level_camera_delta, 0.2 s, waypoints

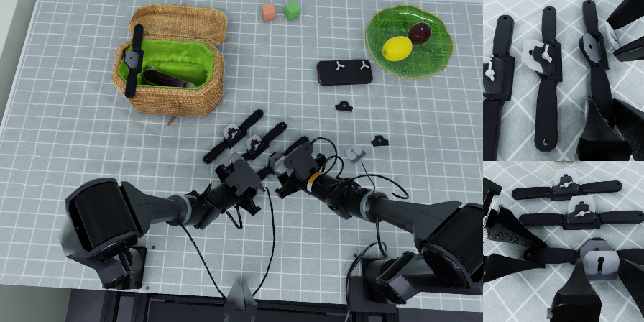R 111 839 250, -44 73 53, 77 0 64, 44. L 32 864 216, 54 72 45, 64 0 -77, 24. Camera 878, 0 95 30, 100 0 0

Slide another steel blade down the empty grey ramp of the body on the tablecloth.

R490492517500502500496 L500500500500500500477
